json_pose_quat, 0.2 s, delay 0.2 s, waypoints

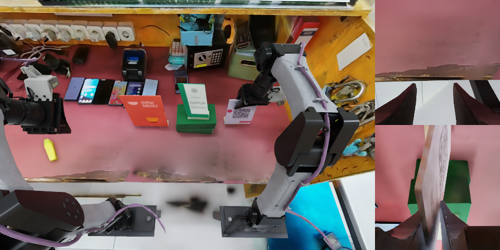R 394 -188 151, 2 6 -100, -100 0 -2, 10. L 247 398 231, 42 0 -91, 0 -100 0, 34. Camera 31 12 694, 45 0 -89, 1 -100 1
{"right": {"position": [0.394, -0.188, 0.151], "rotation": [0.026, -0.708, 0.705, 0.015], "gripper": 0.010}, "left": {"position": [0.247, 0.398, 0.231], "rotation": [0.000, -0.977, 0.001, -0.214], "gripper": 0.034}}

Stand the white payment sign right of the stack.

{"right": {"position": [0.392, -0.190, 0.124], "rotation": [0.019, -0.710, 0.704, 0.025], "gripper": 0.000}, "left": {"position": [0.248, 0.398, 0.232], "rotation": [0.001, -0.977, 0.001, -0.214], "gripper": 0.035}}
